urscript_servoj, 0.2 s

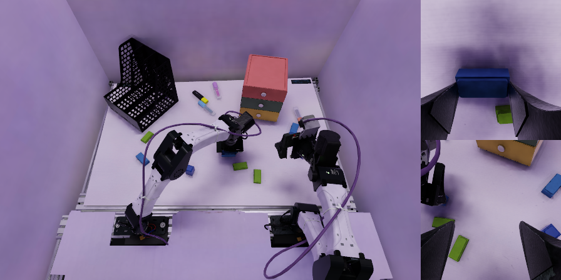R joints -7 40 35 -21 -25 -3, 265 -264 187, 86 33 -39, 30 -94 -13, 82. L joints -51 133 111 -56 -15 -50, 317 -52 23, 33 2 -94, 2 -100 -2, 62. Camera -185 8 952, 52 2 -86, 0 -100 -2
servoj([-0.1224, 0.7048, 0.6135, -0.3610, -0.4429, -0.0577]) # right
rq_move(0) # right
servoj([-0.8899, 2.3208, 1.9400, -0.9828, -0.2648, -0.8717]) # left
rq_move(65) # left

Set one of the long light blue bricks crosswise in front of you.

servoj([-0.8893, 2.3243, 1.9381, -0.9757, -0.2646, -0.8723]) # left
rq_move(106) # left
